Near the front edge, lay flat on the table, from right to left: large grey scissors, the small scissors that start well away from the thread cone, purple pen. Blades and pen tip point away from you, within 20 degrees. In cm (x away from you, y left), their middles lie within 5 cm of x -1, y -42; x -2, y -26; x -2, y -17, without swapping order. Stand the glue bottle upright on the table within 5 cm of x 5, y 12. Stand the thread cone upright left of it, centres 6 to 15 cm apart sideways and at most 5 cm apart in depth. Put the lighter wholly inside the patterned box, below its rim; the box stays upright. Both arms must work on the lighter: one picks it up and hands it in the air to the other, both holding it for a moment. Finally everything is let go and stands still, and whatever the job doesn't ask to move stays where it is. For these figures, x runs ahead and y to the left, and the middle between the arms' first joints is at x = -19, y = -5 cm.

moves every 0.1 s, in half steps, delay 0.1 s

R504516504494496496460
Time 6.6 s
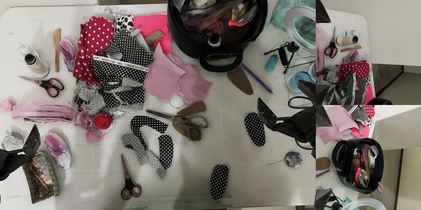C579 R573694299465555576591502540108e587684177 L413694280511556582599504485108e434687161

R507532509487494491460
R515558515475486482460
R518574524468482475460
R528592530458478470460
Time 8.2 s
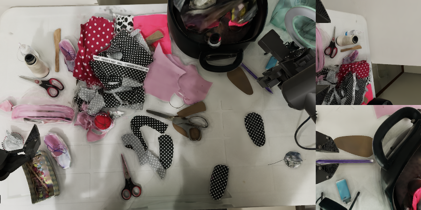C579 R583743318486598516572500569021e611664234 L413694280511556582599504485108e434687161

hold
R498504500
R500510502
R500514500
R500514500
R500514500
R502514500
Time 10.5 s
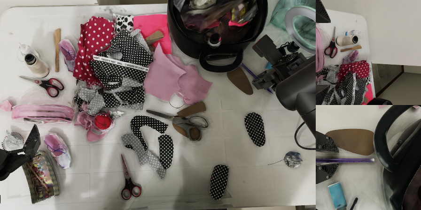C579 R583755319486598516572500569021e607668234 L413694280511556582599504485108e434687161

R500508498
R500506498
R500506496
R502508498
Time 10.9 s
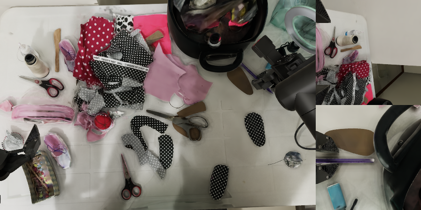C579 R583756319485598516572500569021e606669234 L413694280511556582599504485108e434687161

R502508498
R502508498
R500500500
hold
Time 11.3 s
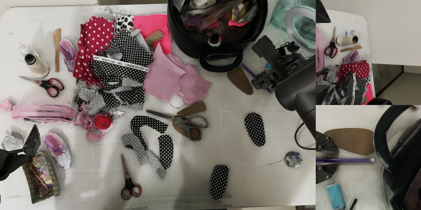C579 R583756319485598516572500569021e606669234 L413694280511556582599504485108e434687161

hold
hold
R500498500
R500496500
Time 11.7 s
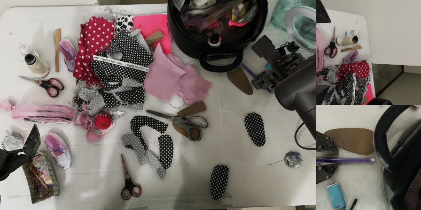C579 R583756319486598515572500569021e606669234 L413694280511556582599504485108e434687161

R500496500502500500479
R500498500502500500479
R504500500500500500486
R504500500500500500492
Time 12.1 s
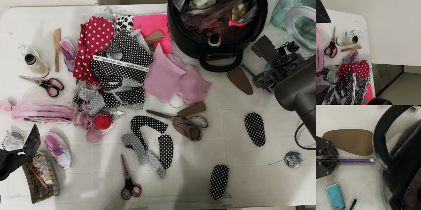C579 R583756319485598516572499569008e606669234 L413694280511556582599504485108e434687161

R504500500500500500492
R502500500500500500492
R500486500
R500470498
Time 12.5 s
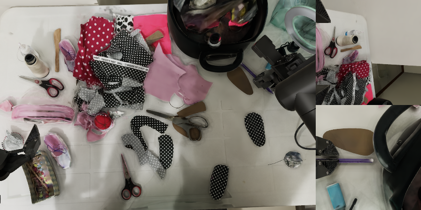C579 R583756319486598516572499569008e607669234 L413694280511556582599504485108e434687161

R501462482
R505462464
R505480462
R502492476
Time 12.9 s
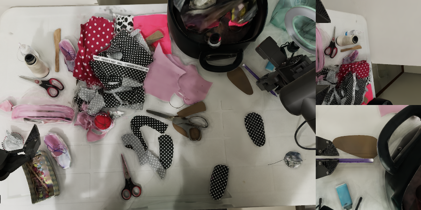C579 R584749315486598516572499569008e610667231 L413694280511556582599504485108e434687161

R499496486
R501496488
R503496488
R503496486
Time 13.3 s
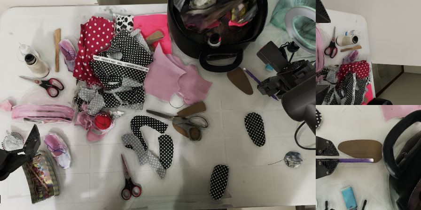C579 R584748312486598516572499569008e612667228 L413694280511556582599504485108e434687161

R501498492
hold
hold
hold
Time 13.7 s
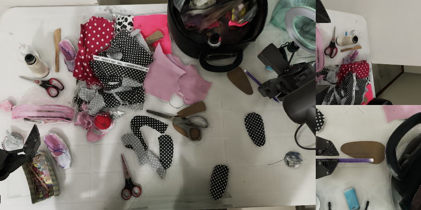C579 R584748311486598516572499569008e613667227 L413694280511556582599504485108e434687161

R493498491500492500492
R485496483500484500492
R473496468498468500492
R463496457498458500492
R458494446500448498492
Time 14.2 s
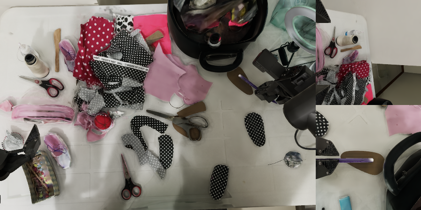C579 R580747307483598514561500580008e616663226 L413694280511556582599504485108e434687161

R453494438500440498492
R449494434498436498492
R451494434498434498492
R449492436498434500492
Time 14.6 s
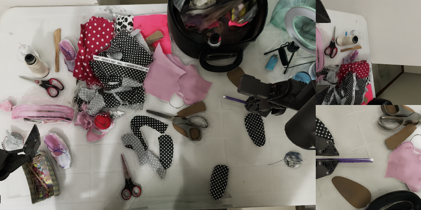C579 R568745294479598504516499599008e623655223 L413694280511556582599504485108e434687161

R451492436498434500492
R449494436500436498492
R447494435500436498492
R443494435498434500492
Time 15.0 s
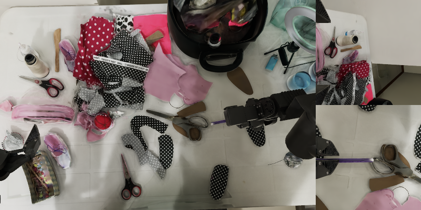C579 R558743281480598494470500595008e626651224 L413694280511556582599504485108e434687161

R447496439500434500492
R445498439500436500492
R443498437500436500492
R443498441500436502492
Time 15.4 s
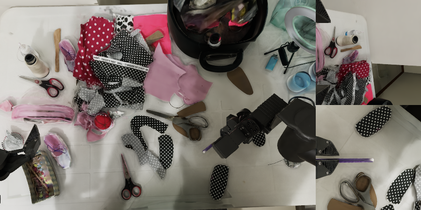C579 R547743268485598485430500572008e623653227 L413694280511556582599504485108e434687161

R445498441500436500492
R446500443500436500492
R444500443500434502492
R446506445500436500492
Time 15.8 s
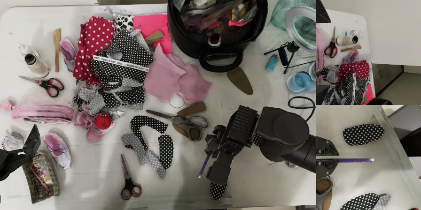C579 R538742257492598480407500538008e618659230 L413694280511556582599504485108e434687161

R446510443502438500492
R458530446500456500492
R476548454500472500492
R492550469500486500492
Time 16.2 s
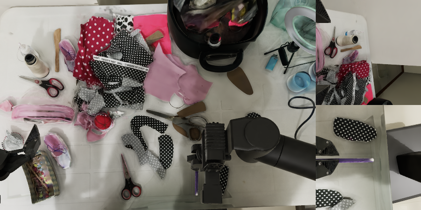C579 R529746247499598479400500502008e610665234 L413694280511556582599504485108e434687161

R500542478
R505532490e496502504
R503526492e494500505
R502514502500500498514
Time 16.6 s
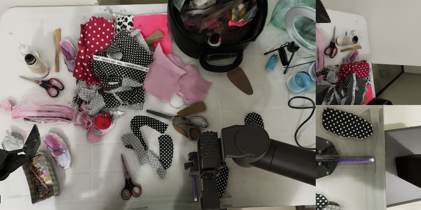C579 R528754243499598479400499498008e608668234 L413694280511556582599504485108e434687161

R502506502500500498512
R500502502500500498510
hold
hold
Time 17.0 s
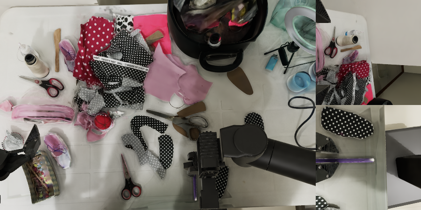C579 R528755243500598479400500499019e607668234 L413694280511556582599504485108e434687161

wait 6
R500478500
R500456500
R464440501500494502527
R432438502500488502527
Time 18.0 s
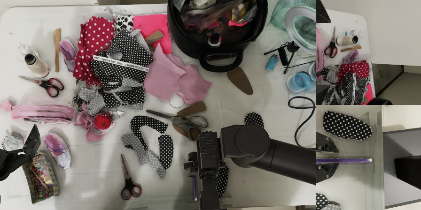C579 R528750242502598478400501498022e606668235 L413694280511556582599504485108e434687161

R384456498500482504520
R364480495498478502507
R352492490496476502500e360520569
R354492494498476502500e356496570
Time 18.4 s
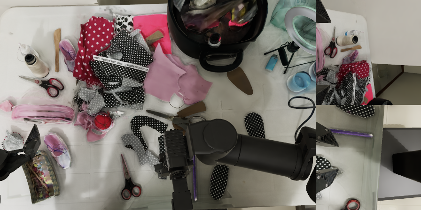C579 R506743241504597477401500485044e589673243 L413694280511556582599504485108e434687161

R372500499500480500500
R382508496500486500500
R414516493500492500500
R438514493e436476523
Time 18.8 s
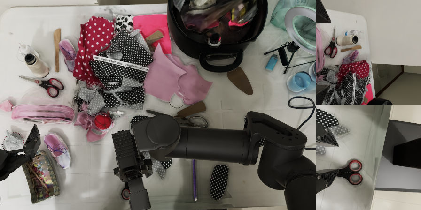C579 R481744240506597477403500474044e564673252 L413694280511556582599504485108e434687161

R472510498e470476524
R494502505
hold
hold
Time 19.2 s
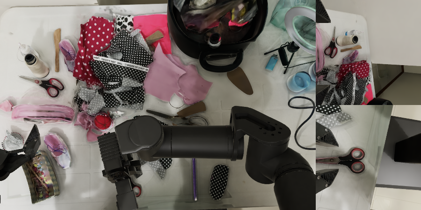C579 R476745240507597477404500473044e557670254 L413694280511556582599504485108e434687161

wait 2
R500506498
R502510496
R502512496
R502514494e499486512
